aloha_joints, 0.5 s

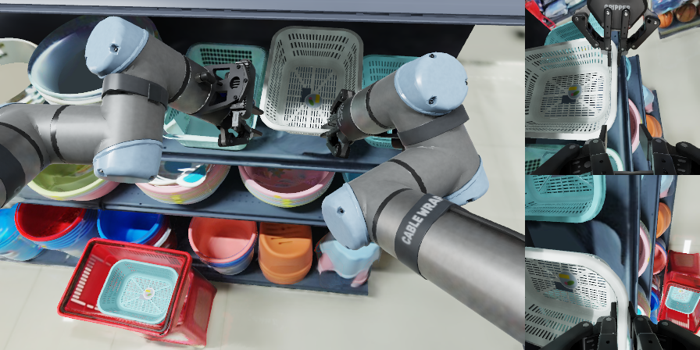R joints -55 -91 -124 -23 90 125, 529 -98 188, 43 31 -85, -90 8 -43, 15. L joints -89 -85 -120 -43 60 93, 502 46 240, 33 -49 -81, -92 3 -39, 41. Camera 74 -18 744, 52 7 -85, 8 -100 -4
[-1.548, -1.487, -2.094, -0.751, 1.050, 1.624, 0.47, -0.962, -1.582, -2.171, -0.401, 1.574, 2.182, 0.17]

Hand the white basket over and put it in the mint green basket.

[-1.637, -1.604, -2.040, -0.659, 1.076, 1.593, 0.48, -0.960, -1.581, -2.173, -0.393, 1.570, 2.186, 0.00]
